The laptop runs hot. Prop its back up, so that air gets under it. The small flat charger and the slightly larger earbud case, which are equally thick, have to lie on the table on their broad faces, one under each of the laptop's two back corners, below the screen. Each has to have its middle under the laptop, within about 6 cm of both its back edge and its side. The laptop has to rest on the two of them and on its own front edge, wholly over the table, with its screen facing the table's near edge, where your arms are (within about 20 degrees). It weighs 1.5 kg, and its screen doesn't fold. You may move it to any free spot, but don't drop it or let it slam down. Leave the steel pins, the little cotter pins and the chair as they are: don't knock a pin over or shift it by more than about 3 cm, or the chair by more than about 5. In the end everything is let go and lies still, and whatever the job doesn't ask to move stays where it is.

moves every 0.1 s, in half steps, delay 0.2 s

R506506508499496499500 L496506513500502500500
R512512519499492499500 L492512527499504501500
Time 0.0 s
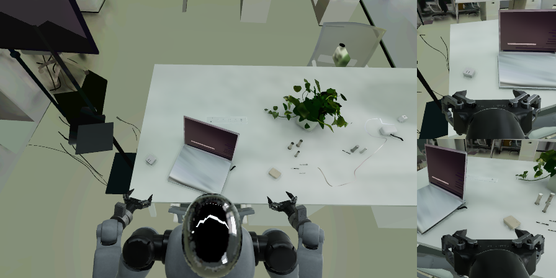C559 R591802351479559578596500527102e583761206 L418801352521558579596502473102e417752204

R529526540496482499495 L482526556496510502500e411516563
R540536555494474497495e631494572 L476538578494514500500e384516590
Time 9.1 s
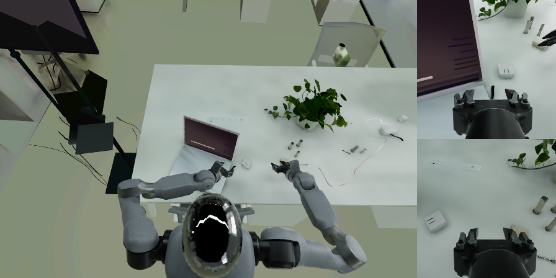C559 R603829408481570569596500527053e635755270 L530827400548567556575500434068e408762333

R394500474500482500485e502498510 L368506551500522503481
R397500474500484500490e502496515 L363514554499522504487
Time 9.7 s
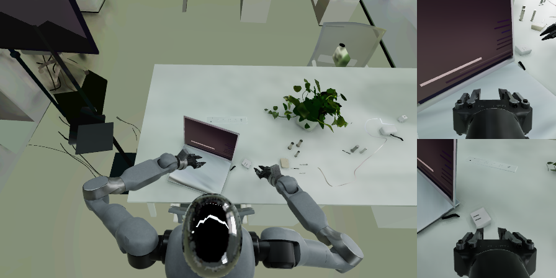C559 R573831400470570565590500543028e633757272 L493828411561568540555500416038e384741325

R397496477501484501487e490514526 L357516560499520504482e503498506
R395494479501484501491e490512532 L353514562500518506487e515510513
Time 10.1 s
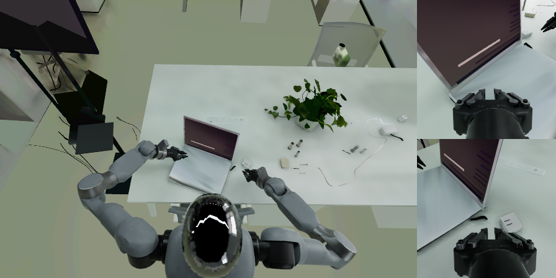C559 R553832395463570561585500553012e631761276 L467830421566570527538500407016e383737326

R444494490500492500493 L416508540500508503491
R461492495501494501500e501494525 L438508527499502504495
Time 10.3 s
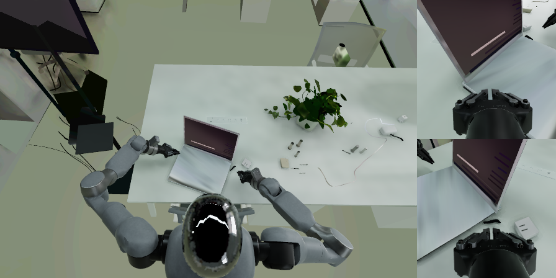C559 R544832393459570559582500557005e629763278 L455831425568570522531500405007e386738329

R483492501e508486521 L471506509
R496494504 L490502505
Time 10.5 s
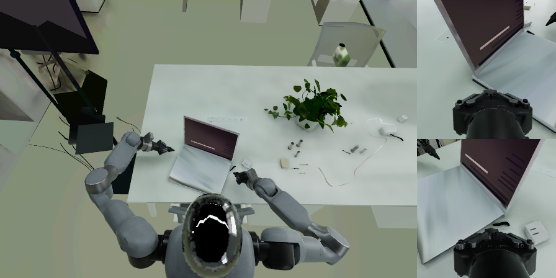C559 R539832391458570557581500559000e628764280 L448832429568570521529500404000e389739332

R497494506
R499494504
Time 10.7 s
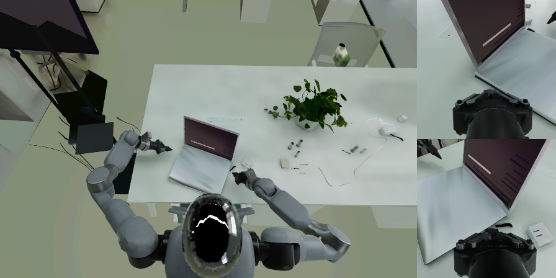C559 R538832391457570557580500560000e629763281 L446832430568571520529500404000e390739333

R499494504
R499494504
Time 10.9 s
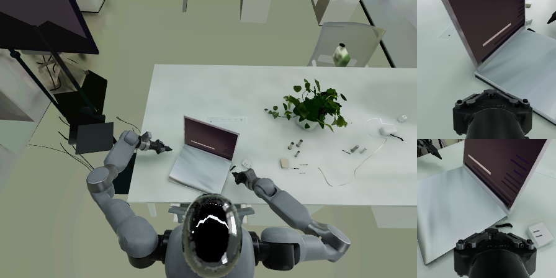C559 R538832391457570557580500560000e629763282 L446832430568571520529500404000e390739333

R499494504
R500496503
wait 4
R495522512 L513522506
R491542522 L523540510
R494540513 L519536503
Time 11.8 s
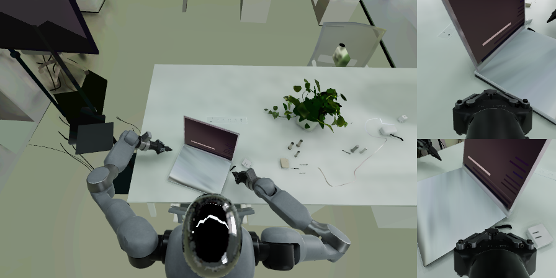C559 R537832392457569558580500560000e629763282 L446832430568571520529500404000e391739333

R496536510496500499500e497498527 L507532504
R496534513e499494531 L506530508501498499500
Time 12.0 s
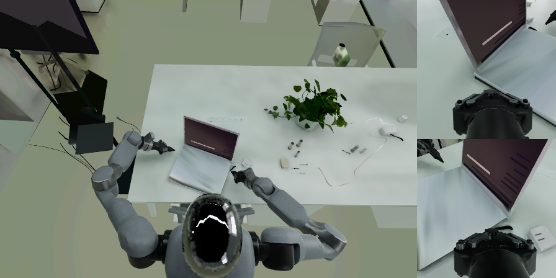C559 R536835394457569558580500560000e627765284 L449836431568571520528500404000e393741335

R501532514 L513532504
R500526506 L504522504
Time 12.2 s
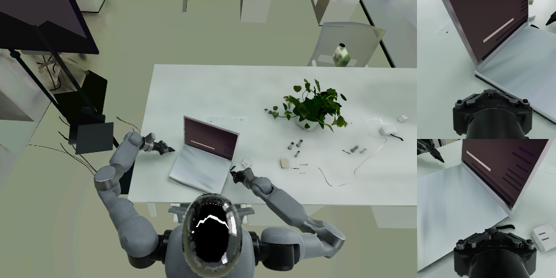C559 R536838395456570557580501560000e626765286 L450839431568571520528500404000e395743336

R499522501 L502514504
R500520503e502494515 L503514503
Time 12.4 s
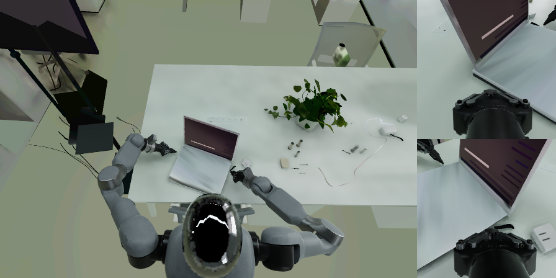C559 R536841397457570557580500560000e626766288 L451842431568571520528500404000e397745337

R500518503e504490517 L503514503
R504514501 L501510501
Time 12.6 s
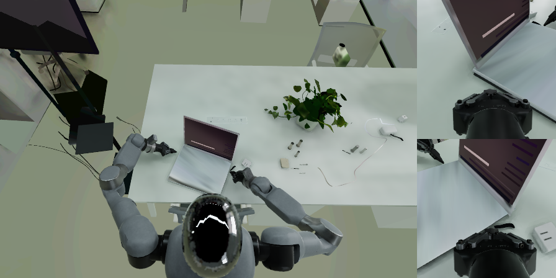C559 R535842397457570557580501560000e626766289 L451843432568571520528500404000e399745338

R503516500 L499510501
R501518501 L501512501
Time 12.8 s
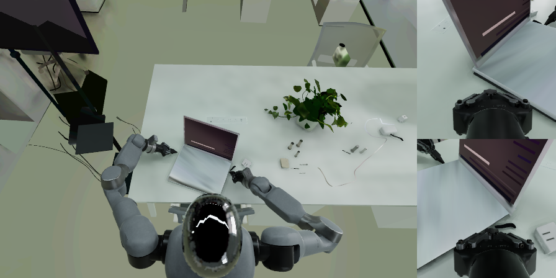C559 R535844397457570557580501560000e626765290 L452845432568571520528500404000e400746338

R501518501 L504512501
R500514500e504490514 L501512499
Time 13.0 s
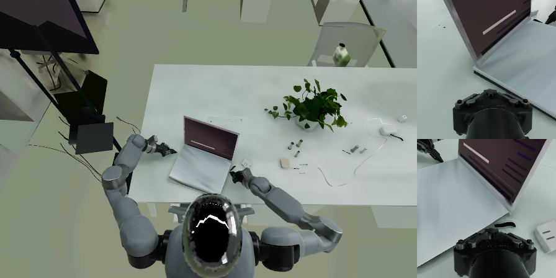C559 R535845398457570557580500560000e626765290 L452845432568571520528501404000e400747338

R501508499e505488512 L498512496
R506508497 L498512496
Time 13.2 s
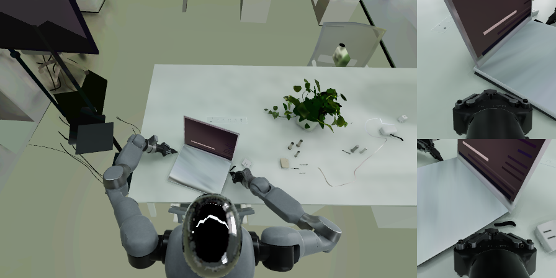C559 R535846398457570557580501560000e625765291 L452846433568570521528501404000e401747339

R506508497 L498512493
R504508496 L498512493
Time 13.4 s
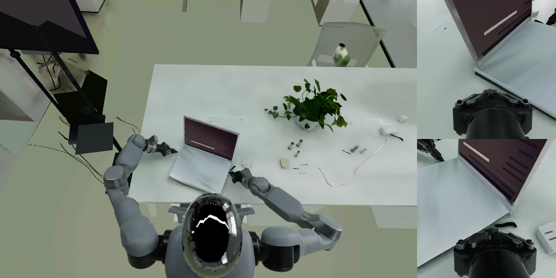C559 R535846398456570557580501560000e626764292 L452846433568570521528501404000e402747339

R504508496 L498512493
R504508496 L497512492
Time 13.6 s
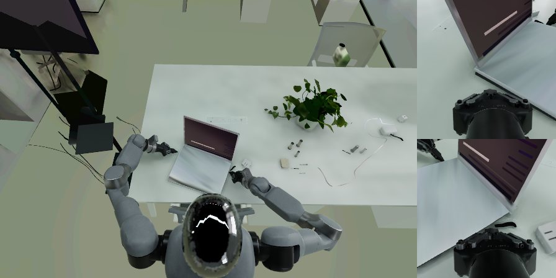C559 R535846398456570557580500560000e626764292 L452846433569570521528501404000e402747339

R503508497 L497512492
R503508497 L497512492
R503500497 L501504490
R500494497499498499500 L502498489
R494492497 L506496487
R487490502 L512494492
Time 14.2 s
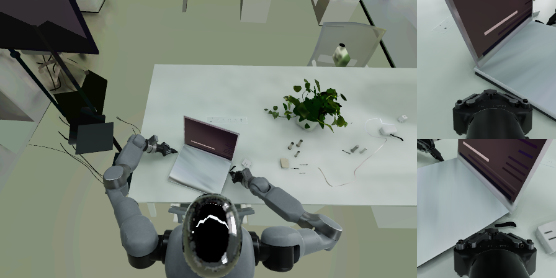C559 R535846398457570557580500560000e626764292 L452846433568570521529501404000e401747338

R480494504 L517496493
R479496505e497496521 L518498492
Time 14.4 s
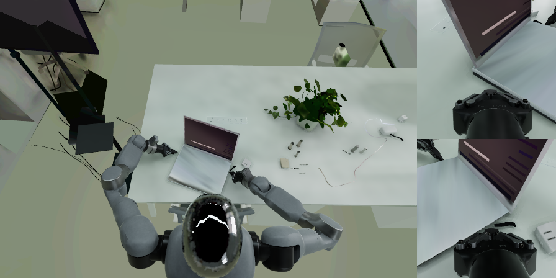C559 R535845398457571556579500561000e626764293 L453845432568570520529500404000e400746338

R479494503e501492520 L518500492
R476486503503498503500 L515500492
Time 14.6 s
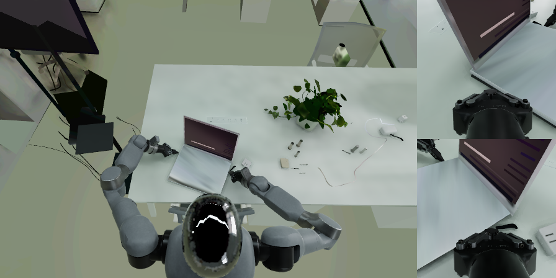C559 R534845398457571556580500561000e626764294 L455845431568570520529500404000e399746337

R473482503503496506500 L518500492500502497500
R469480502505496507500 L522498490498504496500
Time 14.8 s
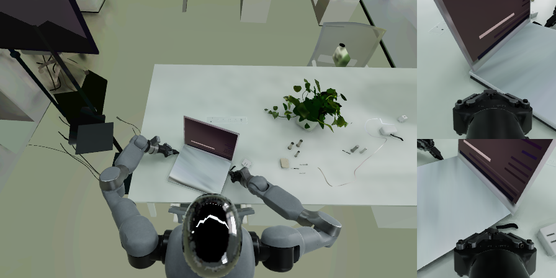C559 R534846398458572556580499560000e626763295 L455845431568571521529501404000e398746337

R466478502503496508500 L526498489498506496500
R463476502505496510500e501494514 L530496487500506494500
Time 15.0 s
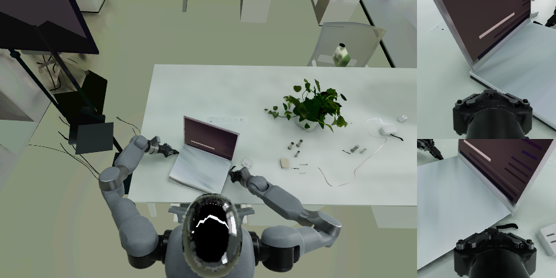C559 R534846399458572556580499561000e626763295 L455845431567571521529501404000e398746337

R460474502505496510500e501492517 L533496487500506494500
R460474502503496508500 L533496487500506494500
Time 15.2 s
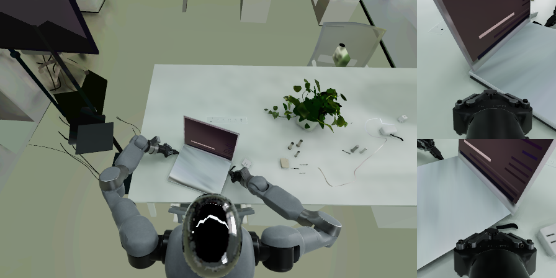C559 R534846399458571556580499561000e626763296 L455845431568571521529501404000e398746337

R460474502503496508500 L533496487498504496500
R460474502503496508500 L533496487497504494500
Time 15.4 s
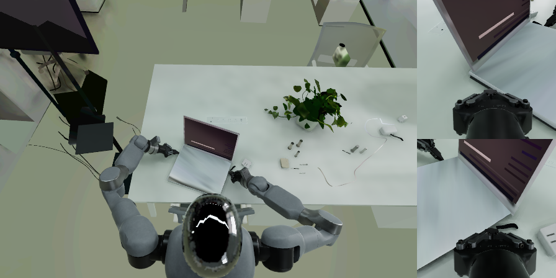C559 R534846399458571556580499560000e627762297 L455845431568571521529501404000e398746337

R460474502503496508500 L533496487498506493500
R460474502503496508500 L532496488500506494500
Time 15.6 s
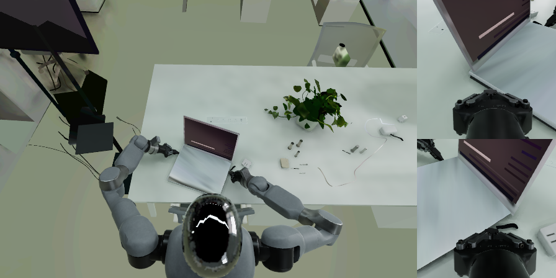C559 R534846399458571556580500560000e627761297 L455845431568571521529501404000e398746337

R460474502503496508500 L530496487498504496500
R460474502503496508500 L533496487498504496500
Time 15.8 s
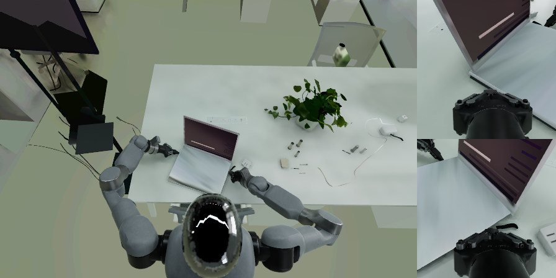C559 R534846399458571556580500560000e627761297 L455845431568570521529501404000e398746337

R460474502503496508500 L533496487500506494500
R460474502503496508500 L532496488500506494500
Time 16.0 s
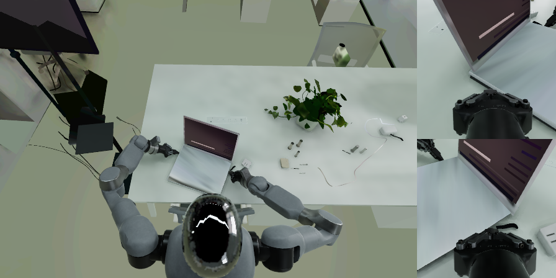C559 R534846399458571556580500560000e627761297 L455845431568571521529501404000e398746337

R460474502503496508500 L532496488498506496500
R460474502503496508500 L533496487497506494500
